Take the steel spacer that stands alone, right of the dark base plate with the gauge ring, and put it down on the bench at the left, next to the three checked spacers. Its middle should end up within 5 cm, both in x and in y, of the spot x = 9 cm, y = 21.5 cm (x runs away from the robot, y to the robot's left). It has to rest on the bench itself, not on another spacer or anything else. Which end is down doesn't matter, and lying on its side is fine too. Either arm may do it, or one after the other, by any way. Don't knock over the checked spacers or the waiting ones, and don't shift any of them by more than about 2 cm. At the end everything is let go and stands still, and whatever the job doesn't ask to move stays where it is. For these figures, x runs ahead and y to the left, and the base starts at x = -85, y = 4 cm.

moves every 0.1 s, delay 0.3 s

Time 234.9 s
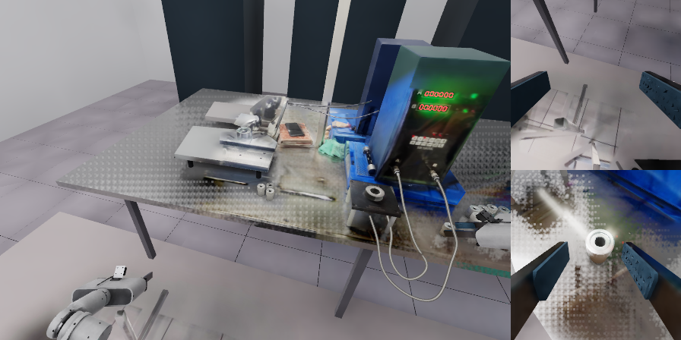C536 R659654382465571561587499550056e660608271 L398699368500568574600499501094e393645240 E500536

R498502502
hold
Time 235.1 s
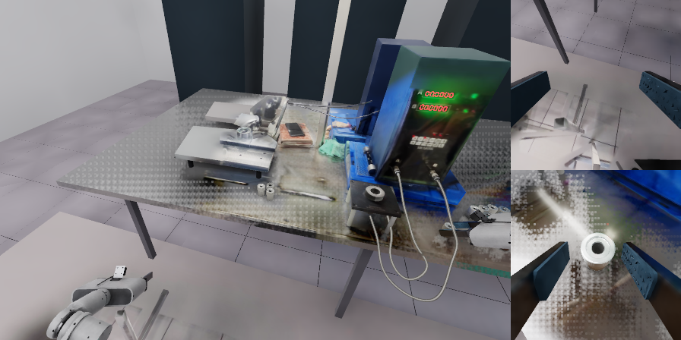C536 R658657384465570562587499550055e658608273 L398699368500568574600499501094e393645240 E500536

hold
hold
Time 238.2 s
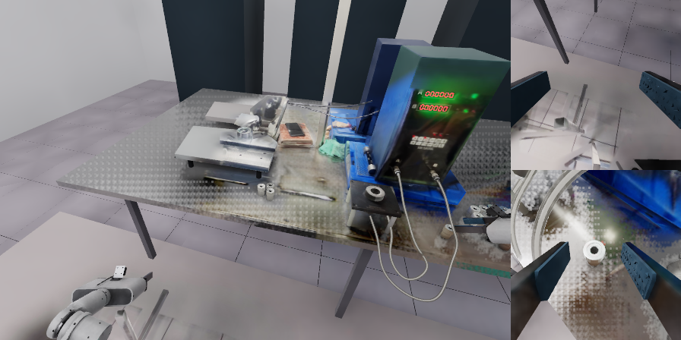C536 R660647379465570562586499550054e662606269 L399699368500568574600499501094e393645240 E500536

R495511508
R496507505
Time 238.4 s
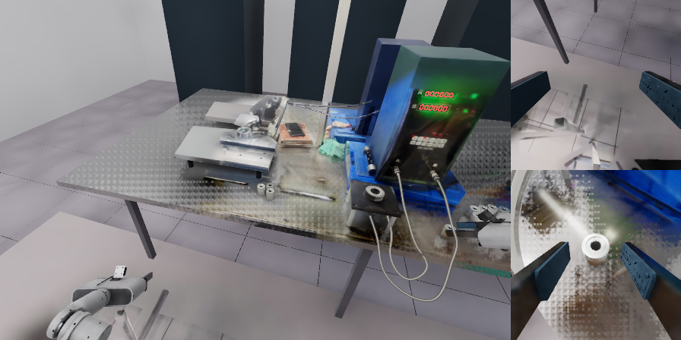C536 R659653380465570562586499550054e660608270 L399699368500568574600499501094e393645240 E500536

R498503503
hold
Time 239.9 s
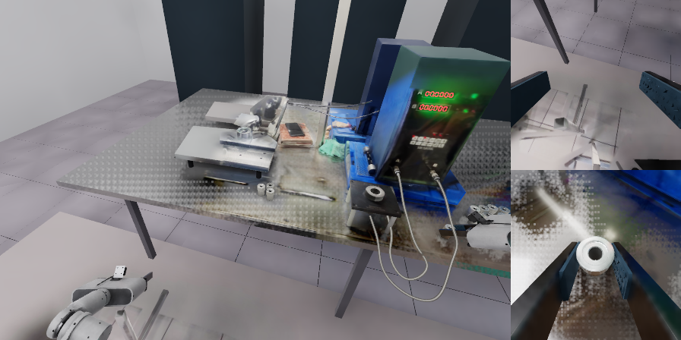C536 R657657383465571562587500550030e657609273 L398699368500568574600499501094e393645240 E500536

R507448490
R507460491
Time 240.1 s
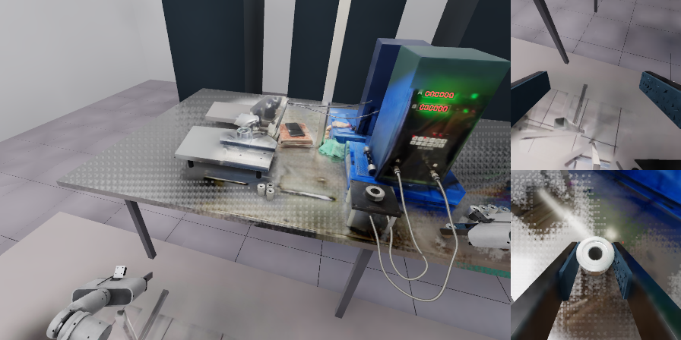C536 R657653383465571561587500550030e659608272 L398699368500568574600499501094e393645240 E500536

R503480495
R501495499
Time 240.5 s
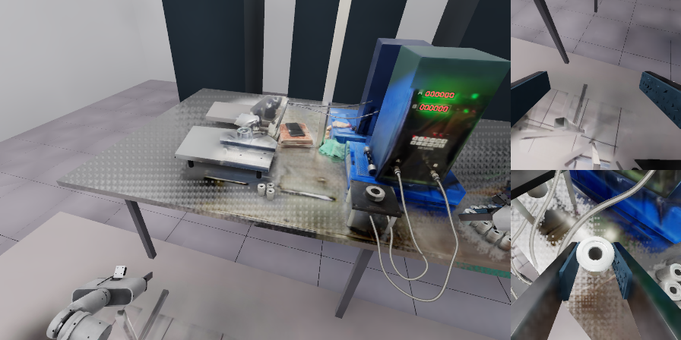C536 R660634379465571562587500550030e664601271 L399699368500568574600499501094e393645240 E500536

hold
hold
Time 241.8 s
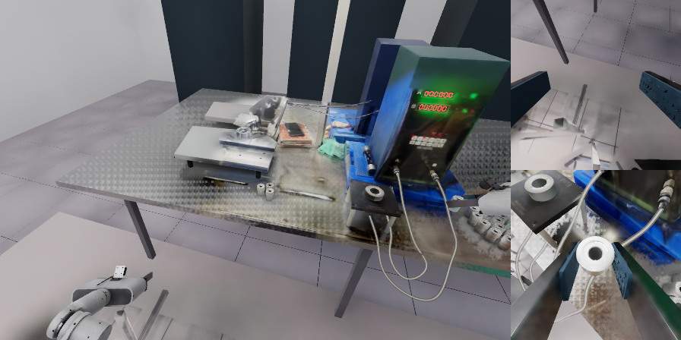C536 R645623383467571562588500547030e662600276 L399699368500568574600499501094e393645240 E500536

R433498514500501500490
R433501515500502500490
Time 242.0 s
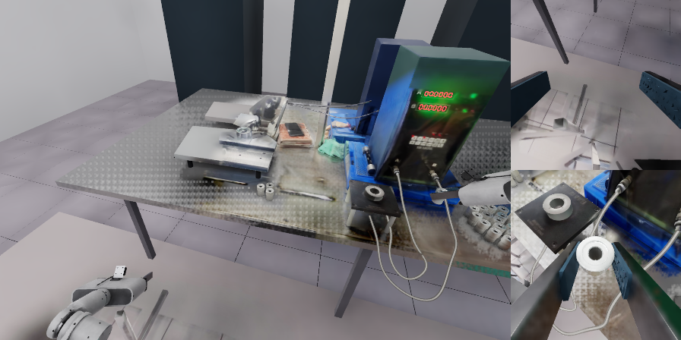C536 R628619387468571562589500546030e657601282 L398699368500568574600499501094e393645240 E500536

R434504518
R434505519501501499490
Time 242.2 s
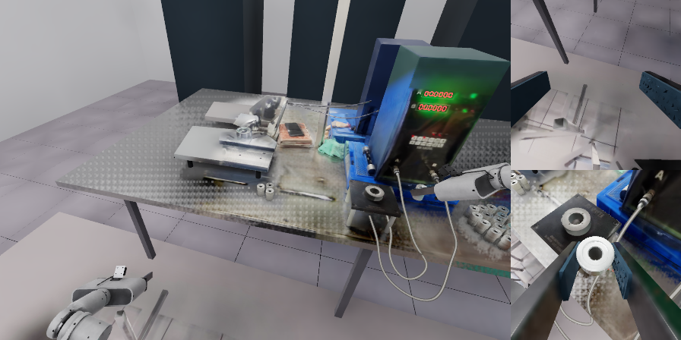C536 R618619389468571562589500545030e652603286 L399699368500568574600499501094e393645240 E500536

R435506522501502500490
R436507525
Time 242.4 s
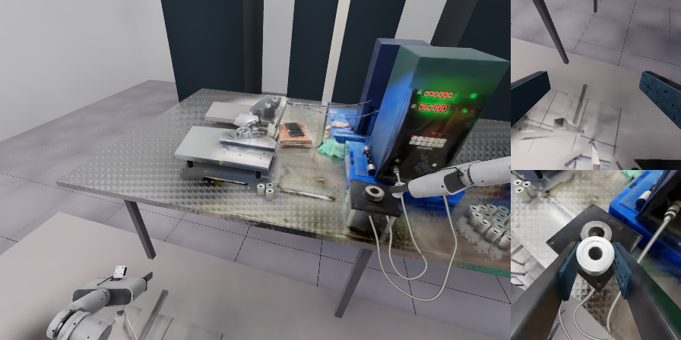C536 R601620393469572563590500544030e642605293 L399699368500568574600499501094e393645240 E500536

R439510528500502500490
R439513529
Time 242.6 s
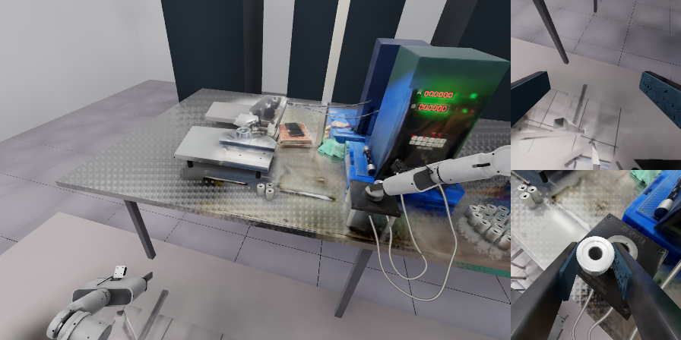C536 R591621396470571563590500543030e635606297 L399699368500568574600499501094e393645240 E500536

R441520530500501500490
R444525531501502500490
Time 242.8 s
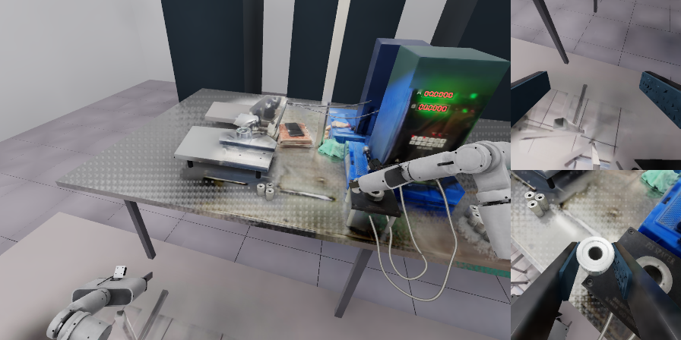C536 R578623402471571564591500541030e625606301 L399699368500568574600499501094e393645240 E500536

R448532529
R452538528500501500490
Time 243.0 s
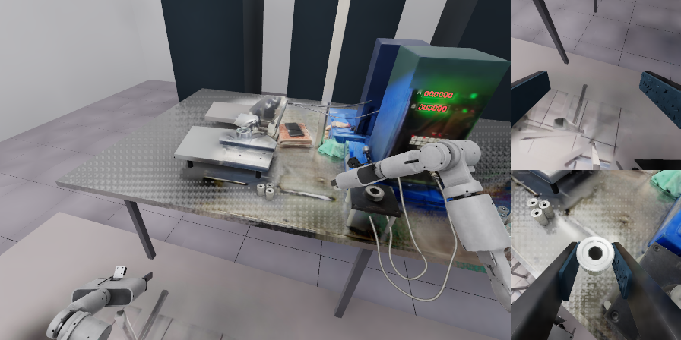C536 R563628410472571564592500540030e611605306 L398699368500568574600499501094e393645240 E500536

R465540521
R473537515
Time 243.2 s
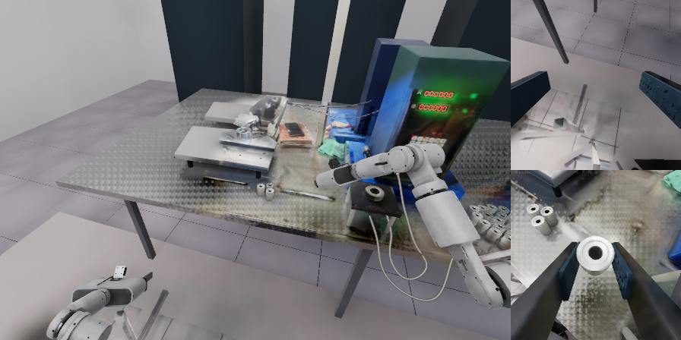C536 R552635417473571565592500538030e600604308 L398699368500568574600499501094e393645240 E500536

R483532509
R490526506
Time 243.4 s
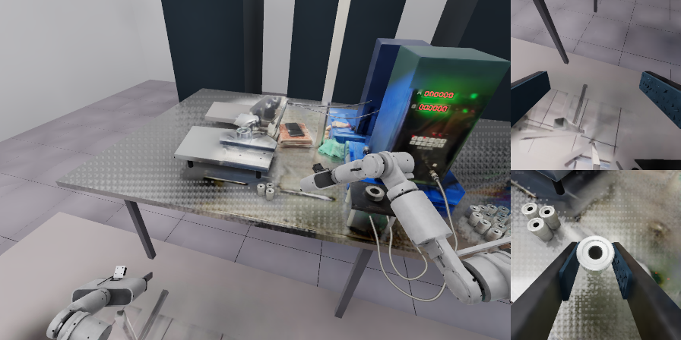C536 R545642421473571565593500538030e594603309 L398699368500568574600499501094e393645240 E500536

R494518504
R496512502
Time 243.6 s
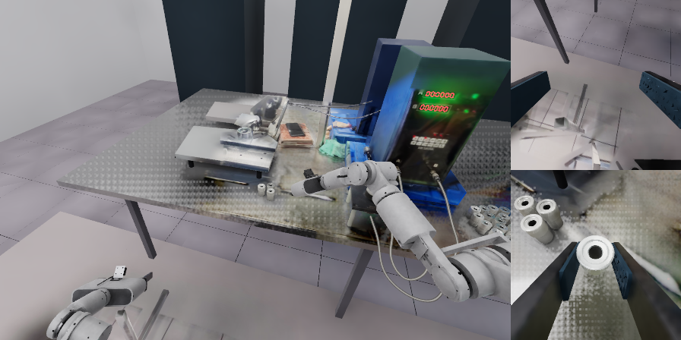C536 R541652424474572565593500538030e588601309 L398699368500568574600499501094e393645240 E500536

R498508501
R498505501
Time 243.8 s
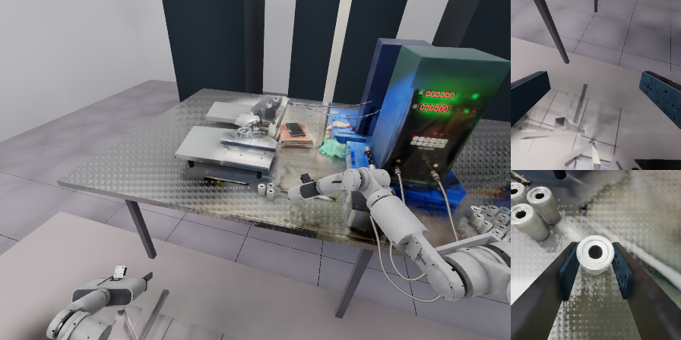C536 R540656425474572564593500538030e586601309 L399699368500568574600499501094e393645240 E500536

R499502501
hold
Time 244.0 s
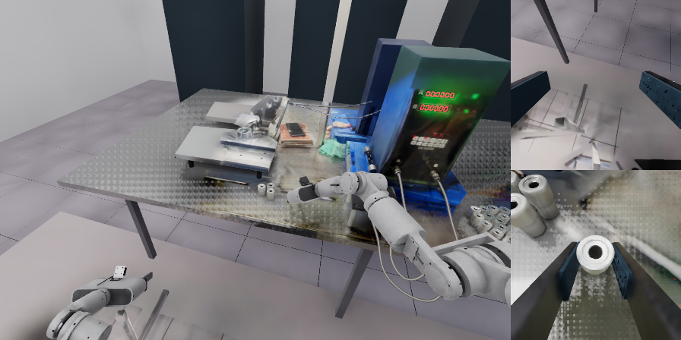C536 R539657425474571565593500538030e585600309 L399699368500568574600499501094e393645240 E500536

hold
hold
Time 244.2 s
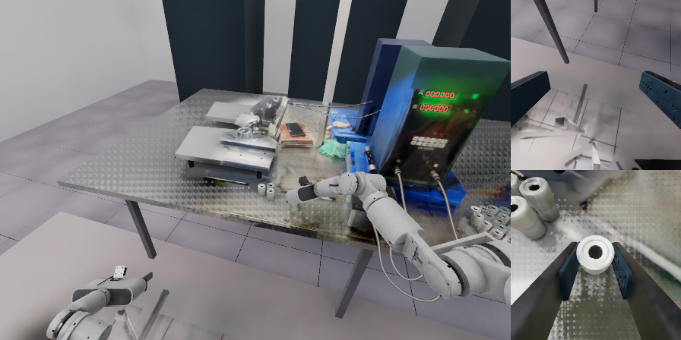C536 R539657426473571565593500538030e585600309 L399699368500568574600499501094e393645240 E500536

R500500500500501500524
R500500500500501500524
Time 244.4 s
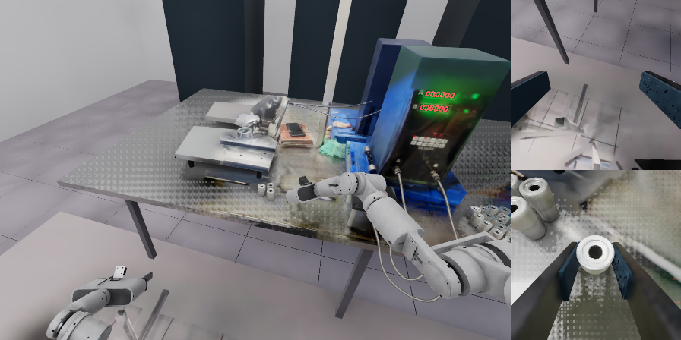C536 R539657426473571565593500538030e585600309 L399699368500568574600499501094e393645240 E500536

R500500500500500500519
R500500500500500500506
hold
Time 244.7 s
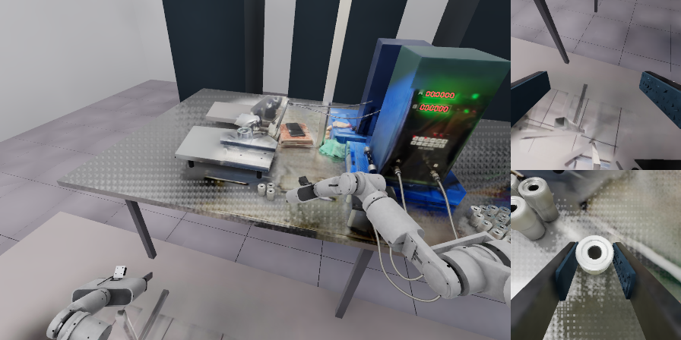C536 R539657426474571565593500537040e585600309 L399699368500568574600499501094e393645240 E500536

hold
hold
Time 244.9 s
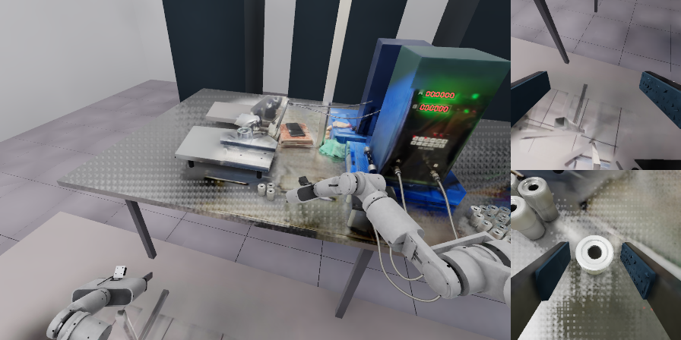C536 R539657426474571565593500537053e585600309 L399699368500568574600499501094e393645240 E500536

R502492495
R504485489
R508472479500500500509
R512461471500500500509
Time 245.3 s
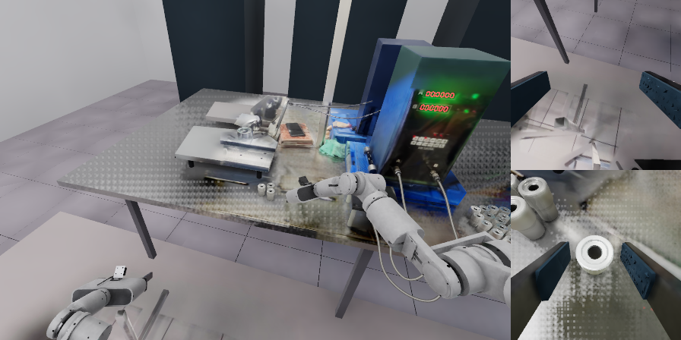C536 R538656425473571566593500537053e586601309 L399699368500568574600499501094e393645240 E500536

R512466475500500499507
R510474481
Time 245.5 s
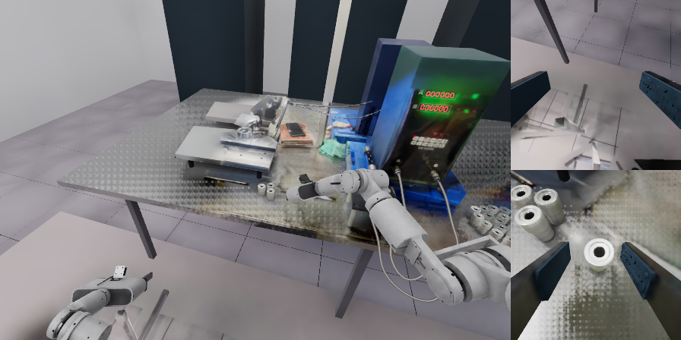C536 R539650421473571565593501537058e589605307 L398699368500568574600499501094e393645240 E500536

R505488490
R501497497
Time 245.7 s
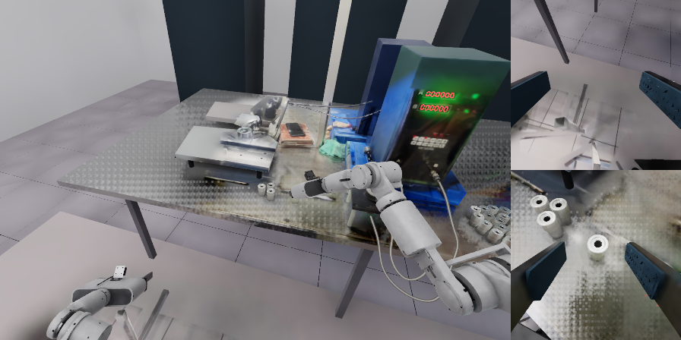C536 R542641416474570566593500537064e593607305 L399699368500568574600499501094e393645240 E500536

hold
hold
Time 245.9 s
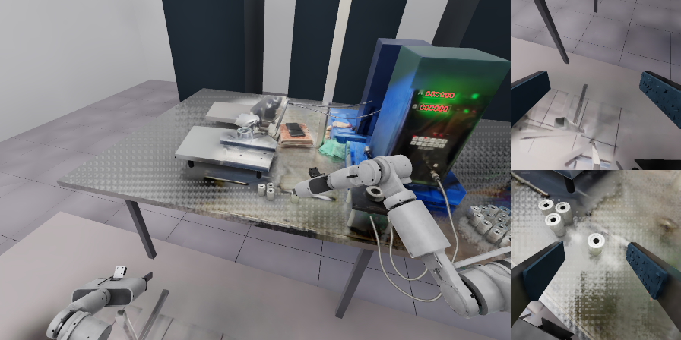C536 R543638413474571566593500537065e594608305 L399699368500568574600499501094e393645240 E500536

hold
hold
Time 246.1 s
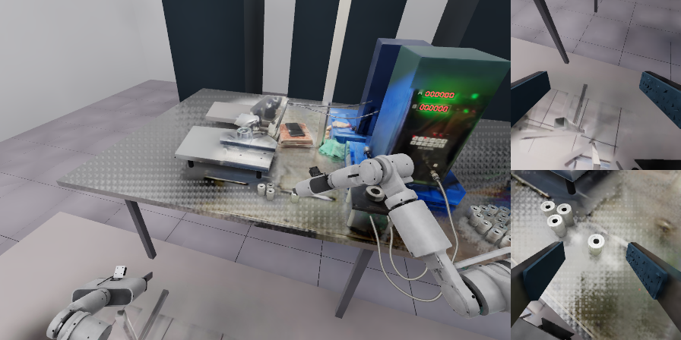C536 R543638413474570566593500537065e595608305 L399699368500568574600499501094e393645240 E500536

hold
hold
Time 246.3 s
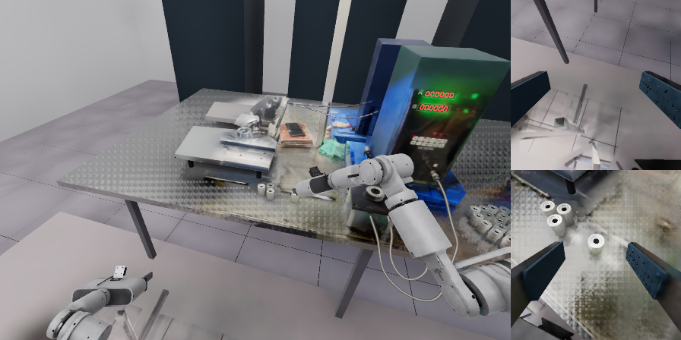C536 R543638413474570566593500537065e595608305 L399699368500568574600499501094e393645240 E500536

hold
hold
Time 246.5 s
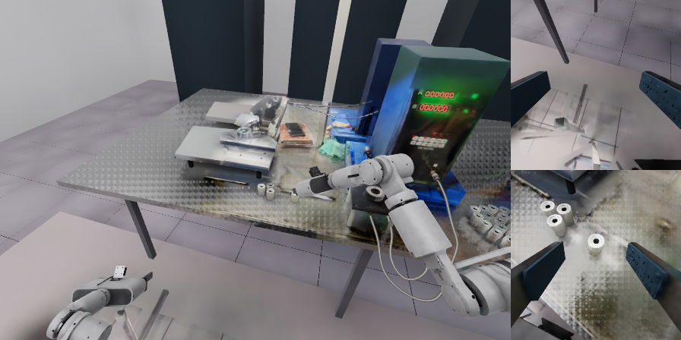C536 R543638413474570566593500537065e595608305 L399699368500568574600499501094e393645240 E500536

hold
hold
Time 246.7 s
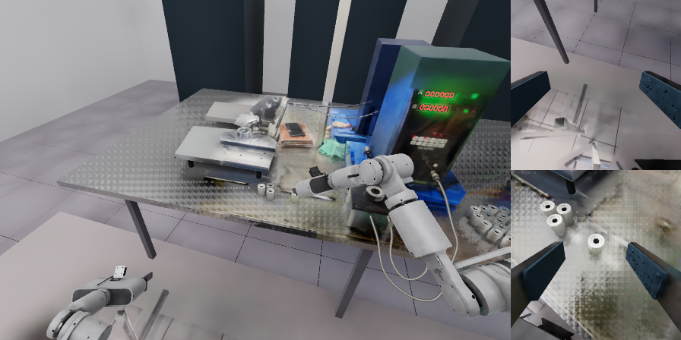C536 R543638413474570566593500537065e595608305 L399699368500568574600499501094e393645240 E500536

hold
hold
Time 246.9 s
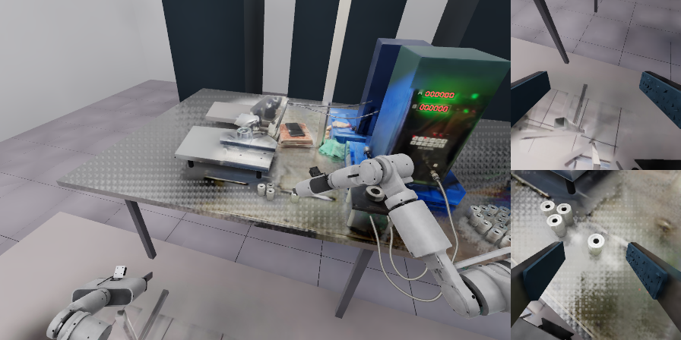C536 R543638413474571566593500537065e595608305 L399699368500568574600499501094e393645240 E500536

hold
hold
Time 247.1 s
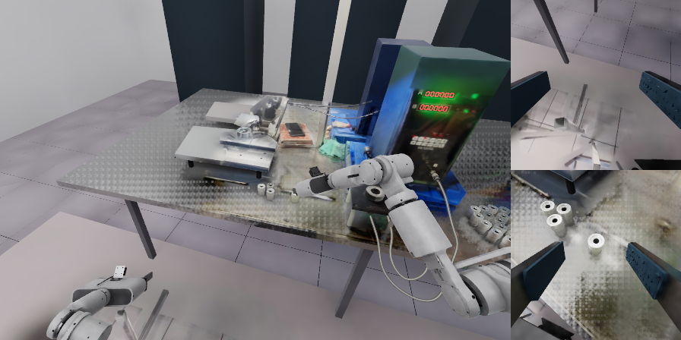C536 R543638413474571566593500537065e595608305 L399699368500568574600499501094e393645240 E500536

done
